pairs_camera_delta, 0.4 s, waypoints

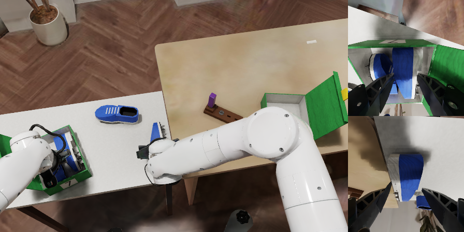R -53 100 1091, -11 -8 99, -98 18 -10, 71. L -396 157 1047, -17 25 95, -89 37 -25, 50. Camera 1051, 0 -48 -88

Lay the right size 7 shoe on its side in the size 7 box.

R: position x=+0 y=+1 z=+6 rotation rx=+0.4 ry=-0.6 rz=-0.1 grip=+1 | L: position x=+0 y=+5 z=+9 rotation rx=-0.2 ry=+0.4 rz=-0.2 grip=-41
